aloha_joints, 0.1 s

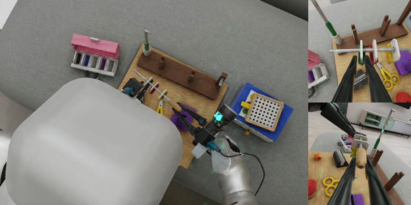R joints -38 -33 63 24 9 24 -46, 255 -43 117, 22 98 -1, 94 -21 28, 13. L joints -3 11 -32 -25 3 22 48, 258 59 123, 81 -17 -56, -22 -98 -3, 13. Camera 114 -53 1007, 14 8 -99, 49 -87 0
[-0.059, 0.186, -0.564, -0.439, 0.046, 0.391, 0.844, 0.31, -0.656, -0.584, 1.096, 0.423, 0.150, 0.420, -0.796, 0.31]

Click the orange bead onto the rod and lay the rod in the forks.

[0.031, 0.250, -0.574, -0.576, 0.057, 0.381, 0.873, 0.73, -0.656, -0.584, 1.096, 0.423, 0.150, 0.420, -0.796, 0.00]
